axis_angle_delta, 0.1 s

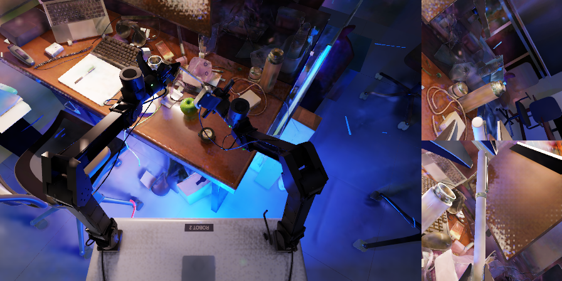R 479 -17 248, 80 59 10, 34 -59 73, 8. L 502 81 308, 80 -60 -7, -30 -49 82, 31. Camera -111 -26 872, 50 -2 -87, 0 -100 2

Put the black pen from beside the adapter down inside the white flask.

right position: 0.0 0.0 0.0; rotation: -0.38 0.57 -0.73 0.1; gripper: 0.0
left position: 0.5 -0.3 0.1; rotation: -0.41 -0.90 -0.10 1.0; gripper: 2.6
